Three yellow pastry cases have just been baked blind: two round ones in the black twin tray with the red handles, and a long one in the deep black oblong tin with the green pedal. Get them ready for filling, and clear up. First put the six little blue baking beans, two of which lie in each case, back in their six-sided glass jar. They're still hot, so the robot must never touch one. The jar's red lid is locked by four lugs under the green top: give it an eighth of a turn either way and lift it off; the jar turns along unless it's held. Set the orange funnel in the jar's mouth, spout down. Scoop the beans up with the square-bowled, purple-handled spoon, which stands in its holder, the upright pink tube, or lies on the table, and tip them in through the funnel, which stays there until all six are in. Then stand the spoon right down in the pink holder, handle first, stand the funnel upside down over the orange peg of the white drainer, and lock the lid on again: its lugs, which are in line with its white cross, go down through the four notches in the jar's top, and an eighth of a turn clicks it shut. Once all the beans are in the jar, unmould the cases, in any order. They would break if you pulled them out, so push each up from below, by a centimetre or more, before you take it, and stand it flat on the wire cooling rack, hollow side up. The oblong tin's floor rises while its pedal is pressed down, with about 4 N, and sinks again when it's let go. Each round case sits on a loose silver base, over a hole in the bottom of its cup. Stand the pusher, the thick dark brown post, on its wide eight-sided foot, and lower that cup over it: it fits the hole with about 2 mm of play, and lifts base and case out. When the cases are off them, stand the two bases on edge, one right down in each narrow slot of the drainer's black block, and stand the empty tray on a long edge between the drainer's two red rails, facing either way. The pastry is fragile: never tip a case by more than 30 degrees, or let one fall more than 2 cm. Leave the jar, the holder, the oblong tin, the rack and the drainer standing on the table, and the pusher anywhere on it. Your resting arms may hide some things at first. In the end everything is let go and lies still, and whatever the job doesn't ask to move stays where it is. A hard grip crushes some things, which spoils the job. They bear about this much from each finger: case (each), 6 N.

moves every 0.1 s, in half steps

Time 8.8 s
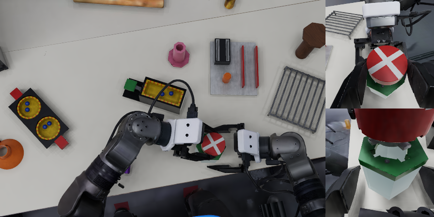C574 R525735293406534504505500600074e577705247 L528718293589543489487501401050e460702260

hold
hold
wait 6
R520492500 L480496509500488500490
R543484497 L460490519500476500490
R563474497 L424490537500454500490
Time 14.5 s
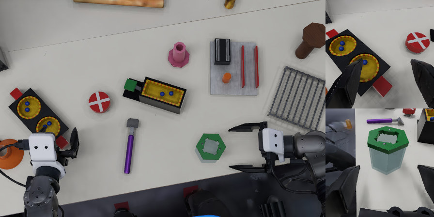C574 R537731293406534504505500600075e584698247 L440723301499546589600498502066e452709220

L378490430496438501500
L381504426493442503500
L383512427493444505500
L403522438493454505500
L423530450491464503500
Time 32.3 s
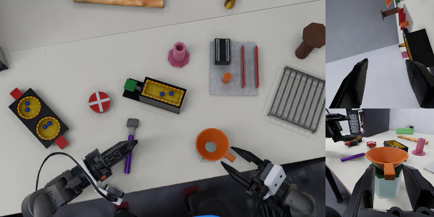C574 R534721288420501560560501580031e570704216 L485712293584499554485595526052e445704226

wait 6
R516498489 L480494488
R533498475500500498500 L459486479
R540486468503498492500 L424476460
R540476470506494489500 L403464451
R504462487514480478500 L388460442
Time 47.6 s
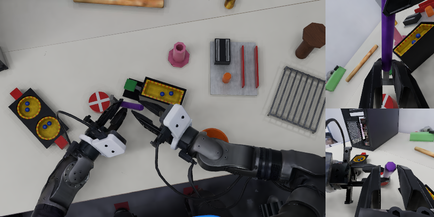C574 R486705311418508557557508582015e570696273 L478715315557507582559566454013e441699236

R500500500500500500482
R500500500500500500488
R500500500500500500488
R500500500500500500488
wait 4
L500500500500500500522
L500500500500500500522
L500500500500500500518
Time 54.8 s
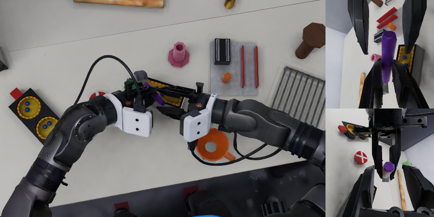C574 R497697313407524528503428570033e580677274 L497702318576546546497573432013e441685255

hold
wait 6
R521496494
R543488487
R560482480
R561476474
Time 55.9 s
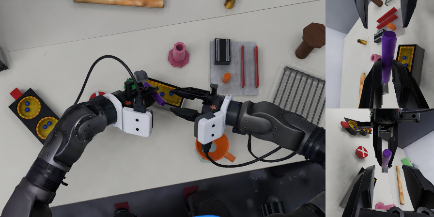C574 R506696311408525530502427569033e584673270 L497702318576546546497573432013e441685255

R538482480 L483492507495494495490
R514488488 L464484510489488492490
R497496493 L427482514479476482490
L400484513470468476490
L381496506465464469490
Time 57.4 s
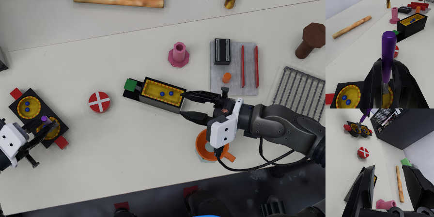C574 R509694309407524528503428569033e586671267 L440711305566531568567515428013e433685235

L481504491499494496490
L492502497
L494502497
L496502497
L497502495
L496502497
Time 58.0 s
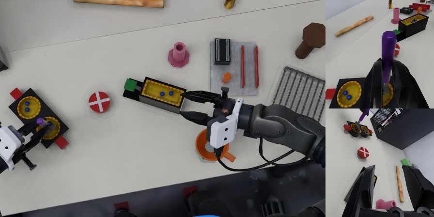C574 R509694309407524528503428569033e586671267 L438711304566530569569514429013e434686234

hold
hold
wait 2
L500510500
L500520500500498502490
L500528500
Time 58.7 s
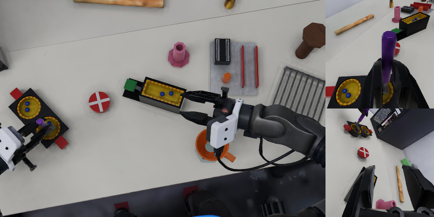C574 R509694309407524528503428569033e586671267 L438712304565530570569514429013e434687235

L502530500
L502530498503500505490
L503524496508502510490
L505518495516502515490
L505516493519500520490
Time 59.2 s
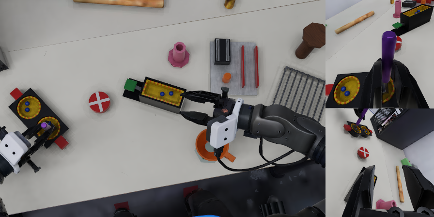C574 R509694309407524528503428569033e586671267 L438717304563530572569522431013e435690235

L507512493522500524490
L509512494524502525490
L509512495524502525490
L507514495524502523490
L507516493522500526490
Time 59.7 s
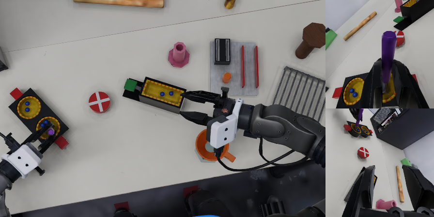C574 R509694309407524528503428569033e586671267 L439720303558527577563545437013e436693233

L510516492524500527490
L514516488521502532490
L520514489520504534490
L522518488518506536490
L524518488518506534490
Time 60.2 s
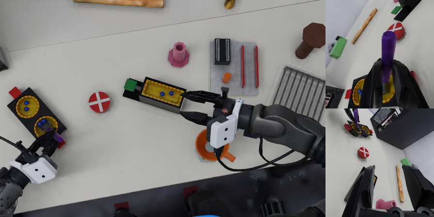C574 R509694309407524528503428569033e586671267 L442723301551528581550567445013e436693230

L522520488518506534490
L519518487518506536490
L518506491519506532490
L514498490517504529490
L512482492517504521490
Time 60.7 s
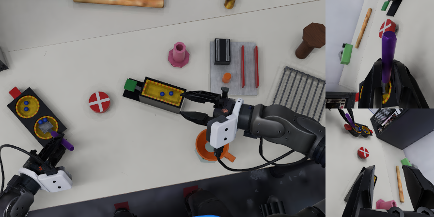C574 R509694309407524528503428569033e586671267 L445725298547530583530583453013e436691226

L512472492515504517490
L509476497513502508490
L506486499508500503490
L502494500
hold
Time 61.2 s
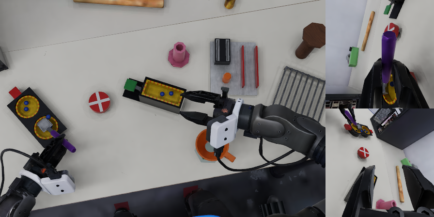C574 R509694309407524528503428569033e586671267 L446722298546528584525587458013e435689223

hold
hold
hold
hold
hold
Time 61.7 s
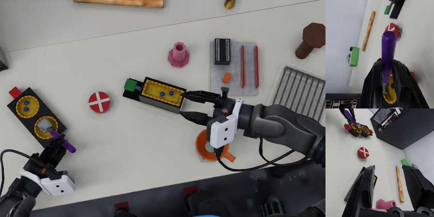C574 R509694309407524528503428569033e586671267 L446722297546527584525587458013e435689222

hold
hold
hold
hold
hold
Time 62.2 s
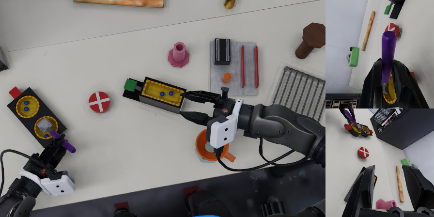C574 R509694309407524528503428569033e586672267 L446722297546527584525587458013e435689222

hold
Re504528490
Re505556483
R499490504e500574478
R501478508510500500500e493576481
R503486507506502499500e485580479
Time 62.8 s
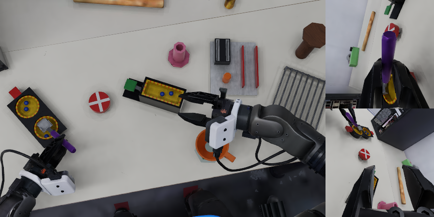C574 R508694309407523527502429570033e586682264 L446722297546527584525587458013e435689222

R507496505e478586478
R511502506e468588476
R515506507498506498500e465578478
R515506507496506499500
R511506504496506499500
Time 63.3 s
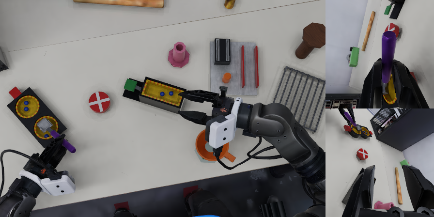C574 R508693309407524528502427568033e581695262 L446722297546527584525587458013e435689222

R506506501
R502506498
R502504498
hold
hold
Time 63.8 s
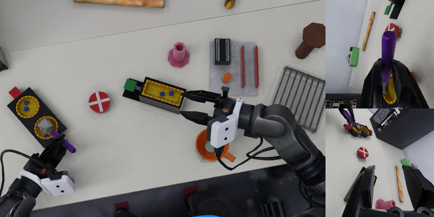C574 R509694309407524529503428570033e580697261 L446722297546527584525587458013e435689222

hold
hold
hold
R520494503 L513484506495498493490
R543488508 L526468513493496484490
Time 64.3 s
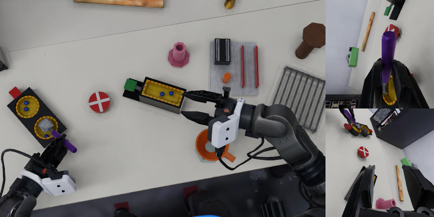C574 R511694310407525529503428570033e581696260 L447721298547528584527586457013e435689222

R580474516 L550438525485490469490
R602462520 L567420536481484458490
R618452523 L587420546473480445490
R622450521 L599432548468478438490
R602456518 L605450549463478435490
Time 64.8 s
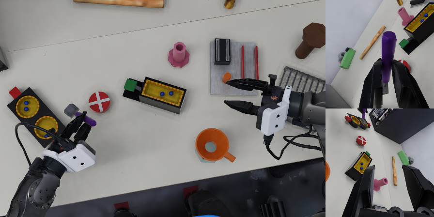C574 R532688314408526528502429571033e586691257 L463704307545523586560564452013e433685224

R585464515 L608468543459478434490
R547474508 L607484541457478434490
R524484504 L605494537456480437490
R506490501 L603502536456482439490
R504490501 L603504538457482442490
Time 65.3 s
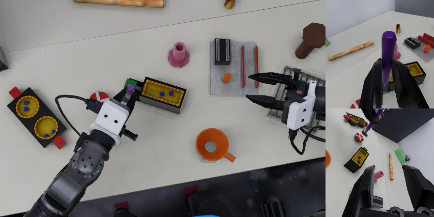C574 R540686315407524528503429570033e586689258 L484697317543523587587517453013e439694241

R502492500 L599522540459482442490
R502490500e508484499 L594536541461480444490e603558561
R502494500e508484499 L573542535469484456490e589546534
L558534530479488468490
L525516521492492486490
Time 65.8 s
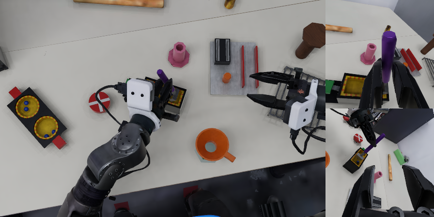C574 R541684315407524528503428570033e587687258 L503704325541529586589468469013e458706253

L517504509
L510498500
L512494500
L513494498
L513492498
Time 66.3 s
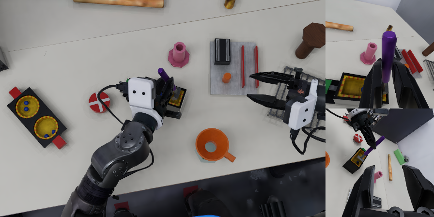C574 R541685315407523528503429570033e587687258 L503706326540530587590467470013e460706253

L511492498
L508492499
L506494499
L502496500
hold
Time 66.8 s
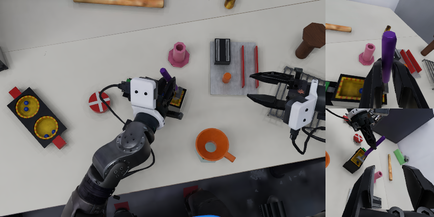C574 R541685315407523529503429570033e587687258 L504705326541529587589468469013e460706254

hold
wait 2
L500508498
L500518498
L500528498
L498534498
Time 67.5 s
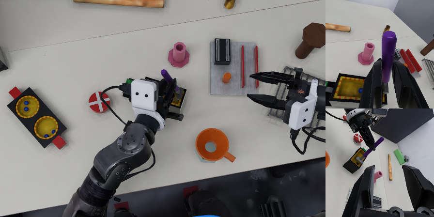C574 R541685315407524529503429570033e587687258 L505707326541528587589468468013e460707253

L498532500499500506490
L498526500502500513490
L498518500504500521490
L496512499507498528490
L494506501509498532490
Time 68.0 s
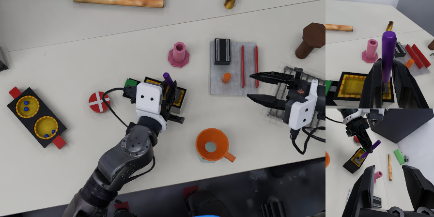C574 R541685315407524529503429570033e587687258 L505710326538529588592479467013e460707252

L496504499510498534490
L496506499510498534490
L496508499510498534490
L494510501510498534490
L494512501510498534490
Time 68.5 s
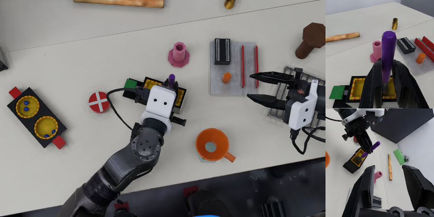C574 R541685315407523529503429570033e587687258 L505710325532530590594504465013e459705255

L492512501511498532490
L489512502510496534490
L487514502510496534490
L489516502510496534490
L487516502510496534490
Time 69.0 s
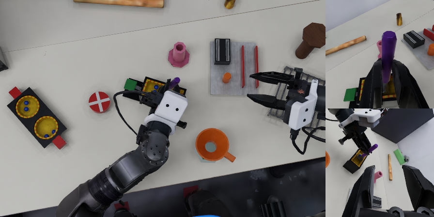C574 R541685315407523529503429570033e587687258 L505711325525529592590528467013e459704257

L485518503510496534490
L485520505510494536490
L485520505510494536490
L489520502510494538490
L496520499512496539490
